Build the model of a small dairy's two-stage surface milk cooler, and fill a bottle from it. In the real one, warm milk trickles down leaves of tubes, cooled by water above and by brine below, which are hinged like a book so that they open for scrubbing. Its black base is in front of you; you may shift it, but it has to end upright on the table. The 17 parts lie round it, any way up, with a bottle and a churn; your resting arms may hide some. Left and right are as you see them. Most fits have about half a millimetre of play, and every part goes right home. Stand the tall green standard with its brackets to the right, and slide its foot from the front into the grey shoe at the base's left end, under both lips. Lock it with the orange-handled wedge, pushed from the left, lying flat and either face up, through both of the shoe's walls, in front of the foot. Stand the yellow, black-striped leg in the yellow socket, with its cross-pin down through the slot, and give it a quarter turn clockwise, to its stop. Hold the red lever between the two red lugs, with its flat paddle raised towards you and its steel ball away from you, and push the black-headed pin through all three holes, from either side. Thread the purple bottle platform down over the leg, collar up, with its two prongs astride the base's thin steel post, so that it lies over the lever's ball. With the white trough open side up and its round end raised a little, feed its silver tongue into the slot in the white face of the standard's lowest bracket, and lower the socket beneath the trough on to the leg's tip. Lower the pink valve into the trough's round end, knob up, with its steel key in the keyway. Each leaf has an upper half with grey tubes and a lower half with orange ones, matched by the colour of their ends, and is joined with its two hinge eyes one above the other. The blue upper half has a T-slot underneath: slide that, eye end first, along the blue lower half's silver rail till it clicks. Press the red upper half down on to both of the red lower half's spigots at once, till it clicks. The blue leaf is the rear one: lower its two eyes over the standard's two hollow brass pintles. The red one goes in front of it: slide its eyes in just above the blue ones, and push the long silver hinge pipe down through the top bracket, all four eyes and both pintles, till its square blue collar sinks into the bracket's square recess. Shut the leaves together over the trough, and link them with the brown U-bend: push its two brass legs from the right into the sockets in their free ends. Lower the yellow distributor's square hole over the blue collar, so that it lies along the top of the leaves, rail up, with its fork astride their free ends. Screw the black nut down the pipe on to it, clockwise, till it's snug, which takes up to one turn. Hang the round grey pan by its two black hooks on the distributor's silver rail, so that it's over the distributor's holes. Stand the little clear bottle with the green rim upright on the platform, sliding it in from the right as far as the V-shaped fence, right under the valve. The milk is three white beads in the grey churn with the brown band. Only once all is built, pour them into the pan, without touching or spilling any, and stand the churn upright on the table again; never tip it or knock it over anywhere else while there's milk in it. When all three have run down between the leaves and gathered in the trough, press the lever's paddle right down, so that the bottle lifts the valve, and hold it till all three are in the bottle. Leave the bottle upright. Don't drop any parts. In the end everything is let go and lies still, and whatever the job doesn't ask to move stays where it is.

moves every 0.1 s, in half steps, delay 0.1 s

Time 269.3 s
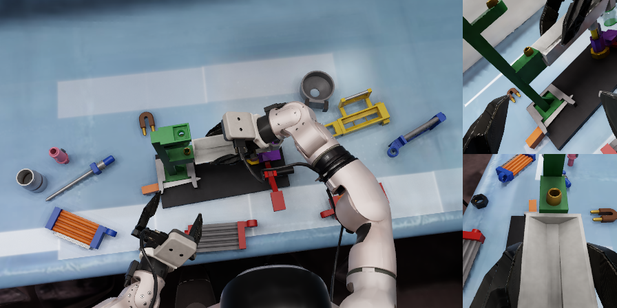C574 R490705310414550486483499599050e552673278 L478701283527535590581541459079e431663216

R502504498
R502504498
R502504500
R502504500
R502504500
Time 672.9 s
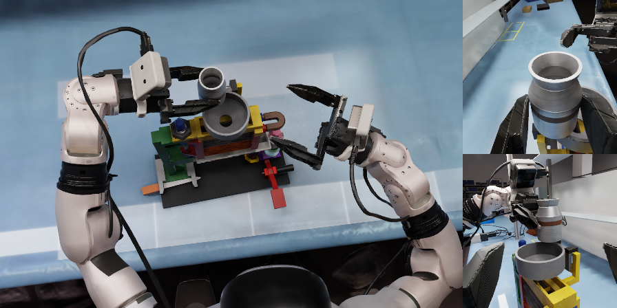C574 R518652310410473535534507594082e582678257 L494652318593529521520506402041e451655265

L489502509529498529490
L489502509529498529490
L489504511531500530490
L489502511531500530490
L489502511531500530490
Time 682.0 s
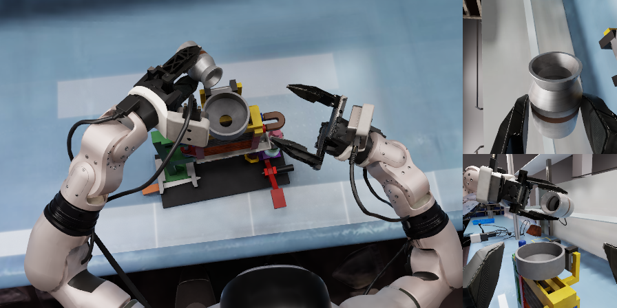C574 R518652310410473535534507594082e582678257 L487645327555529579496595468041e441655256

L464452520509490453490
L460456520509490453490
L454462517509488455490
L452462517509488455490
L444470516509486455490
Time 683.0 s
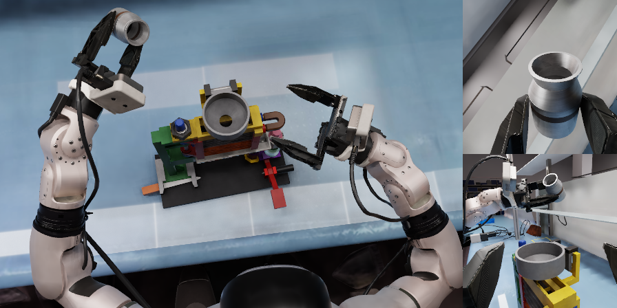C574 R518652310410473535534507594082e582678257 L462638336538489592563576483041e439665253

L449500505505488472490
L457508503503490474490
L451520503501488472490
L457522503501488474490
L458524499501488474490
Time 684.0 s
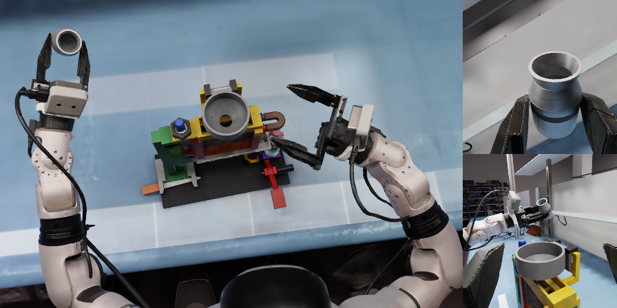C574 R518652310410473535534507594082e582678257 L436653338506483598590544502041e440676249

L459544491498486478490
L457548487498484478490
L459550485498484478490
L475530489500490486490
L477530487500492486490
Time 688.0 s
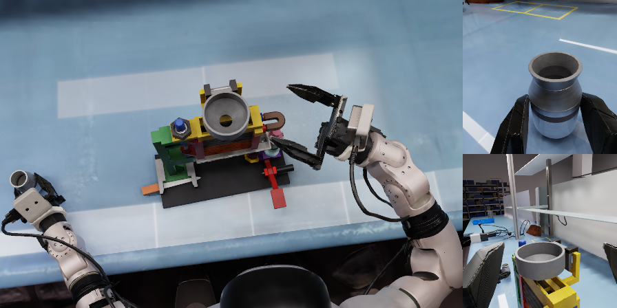C574 R518652310410473535534507594082e582678257 L394727299438528573576499565041e450698230

L511492511
L511494511
L509494509
L504496504
L502496502
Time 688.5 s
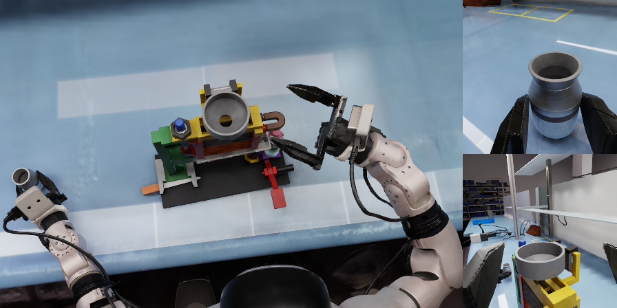C574 R518652310410473535534507594082e582678257 L396726300439527575578500563041e450698231

hold
hold
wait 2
L500508498
L500512498
L498514498
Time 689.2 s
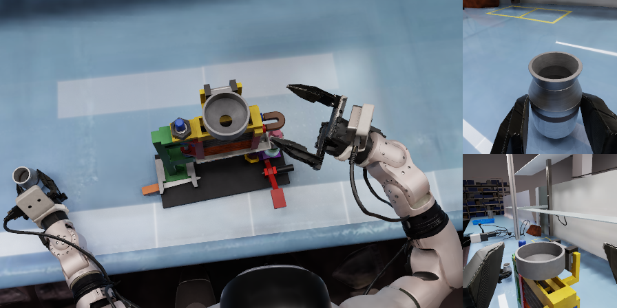C574 R518652310410473535534507594082e582678257 L396726301440526575578500563041e450698231

L502518500498498498490
L502518500
L502516500
L500510500
L502506502
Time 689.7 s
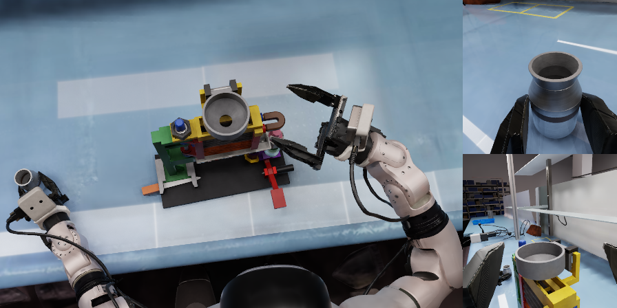C574 R518652310410473535534507594082e582678257 L396729300439527574577500564041e450698232

L504504502
L502502502
L504502502
hold
hold
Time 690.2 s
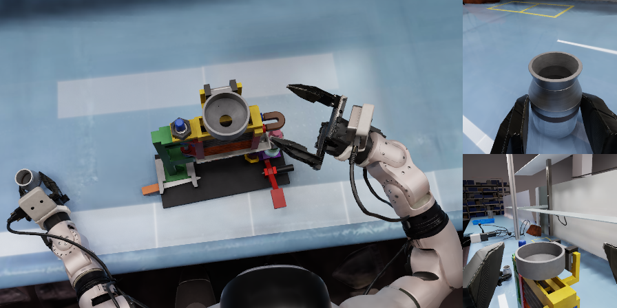C574 R518652310410473535534507594082e582678257 L396729300439527574577500563041e451698233

hold
L500500500500500500516
L500500500500500500516
L500500500500500500513
hold
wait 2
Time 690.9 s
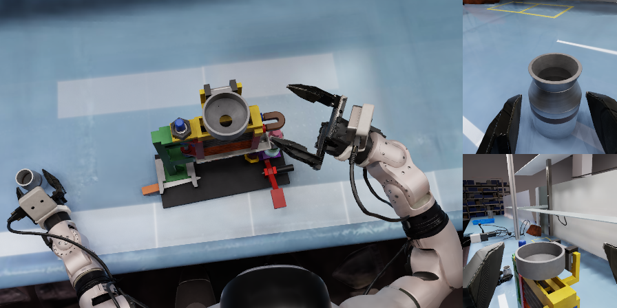C574 R518652310410473535534507594082e582678257 L396729301439527575577500563056e451698232

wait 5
L509498487
L517494478
L520488480
L517484492
L513488491
L511492489
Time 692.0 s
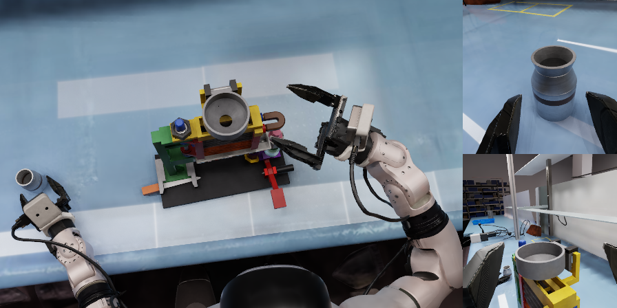C574 R518652310410473535534507594082e582678257 L399728297439527574578501563056e452700226

L511494487
L509494487
L509494487
L509494487
L505496490
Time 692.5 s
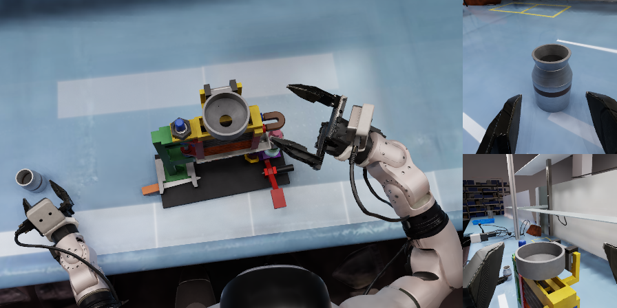C574 R518652310410473535534507594082e582678257 L401727294439527575578501563056e452700222

L500498496
hold
hold
hold
hold
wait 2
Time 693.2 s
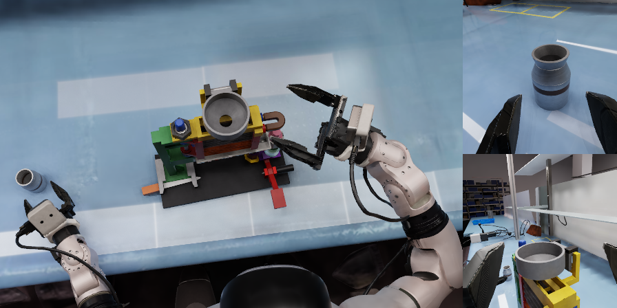C574 R518652310410473535534507594082e582678257 L402727294439527575578500563056e453700221

hold
R504514500502498484500
R508530501501496468500
R510542501499496456500
R510548501497496455500
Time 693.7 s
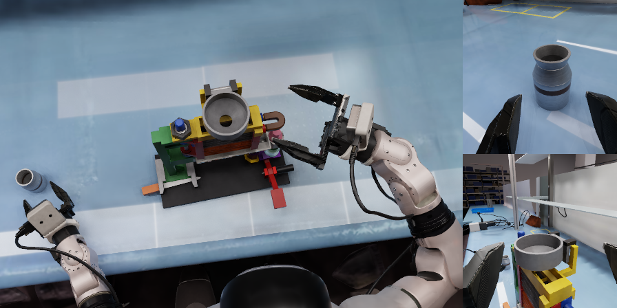C574 R519654310407483533534502594082e584675257 L402727294439527575577500563056e453700221

R512548501497496455485
R512550501499496456485
R514550504499496454478
R514550504497496453485
R518550504497498453479
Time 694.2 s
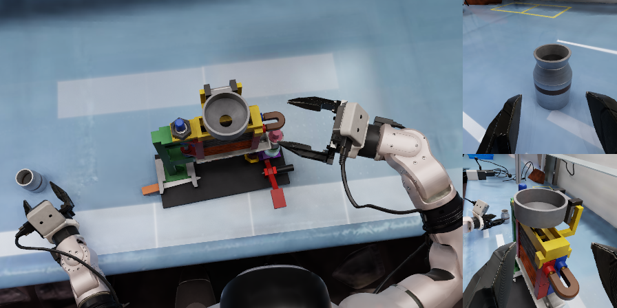C574 R521663309406515529528490595059e585667258 L402727293439527575577500563056e453700221

R518552504497498453485
R520552504497498453478
R520552504497498453485
R522552504497500451479
R522552504497500451485
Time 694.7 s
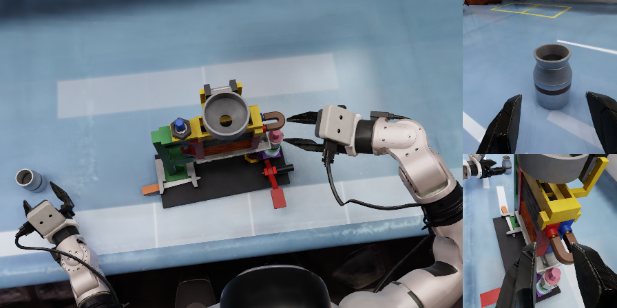C574 R523672309415546525519482596025e584660261 L402727293439527575577500563056e453700221

R522550502497498451484
R522550502497498453491
R516536502497500470500
R516532504497500474496
R514528504499500474500
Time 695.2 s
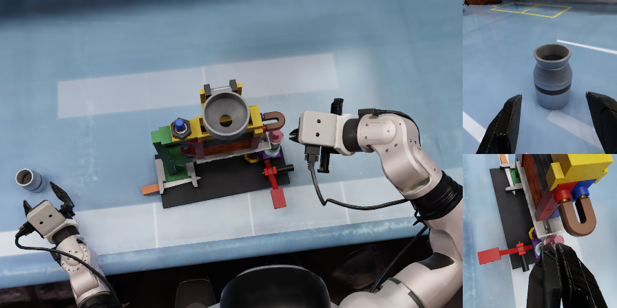C574 R526681309433570523510478597001e582656264 L402727293439527575577500563056e453700221

R511526505501500474500
R512522503500500480500
R510518503500500482500
R510516503500500480500
R510518503500500480500
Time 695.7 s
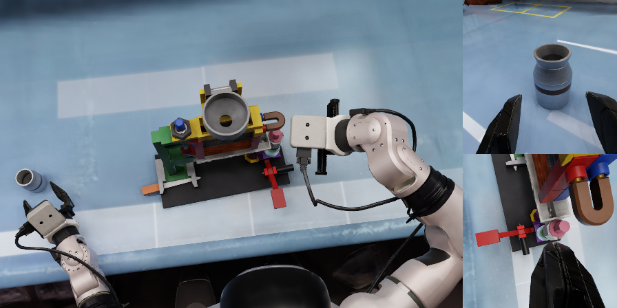C574 R528685309444580522505477597000e580655266 L402727293439527575577500563056e453700221

R510518503500500480500
R508512503499502488500
R506506505501502494500
R506502505
R504500504
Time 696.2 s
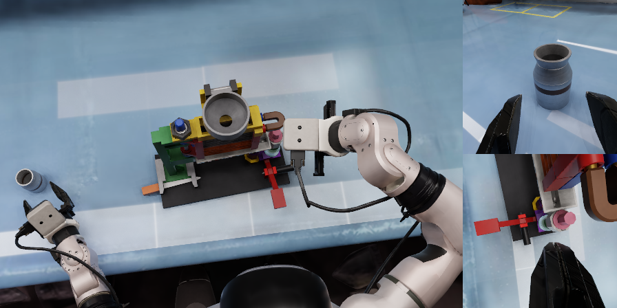C574 R529687309452585521502477597000e578654268 L402727293439527575577500563056e453700221

R504500504
R504500504
hold
hold
hold
hold
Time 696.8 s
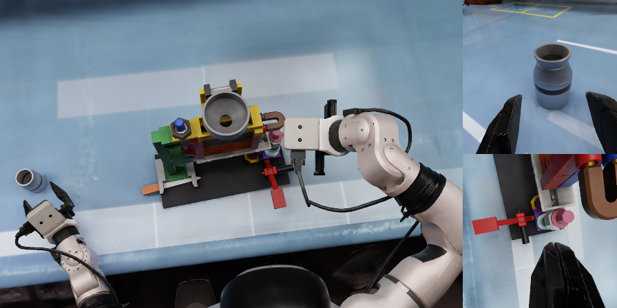C574 R529687310453585522502476597000e578655268 L402727293439527575577500563056e453700221

hold
R498498504493506511500
R497494510485512523500
R495490511480518532500
R493484513480518536500
R491484513480518536500
R490482515480518538500
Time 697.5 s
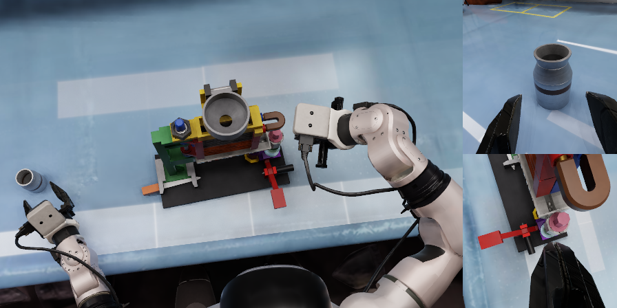C574 R529688312441579518516490598000e578657268 L402727293439527575577500563056e453700221

R490482515480518536500
R492482515482518536500
R492482515482518536500
R492482515480518538500
R492480515480518538500
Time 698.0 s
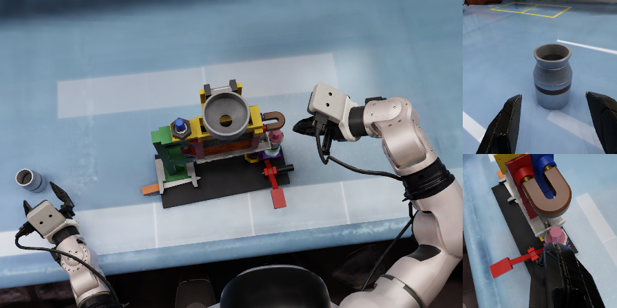C574 R528686315425564516530511595000e578661268 L402727293439527575577500563056e453700221

R494480515480518538500
R495480513482518534500
R495480511483516530500
R493484505490510521500
R496488502495504511500
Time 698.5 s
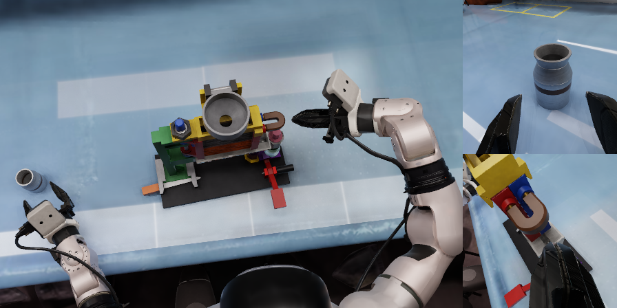C574 R528684318415548520538532587000e577664269 L402727293439527575577500563056e453700221

R496492500
R494492499
R494492497
R494492497
R494492497
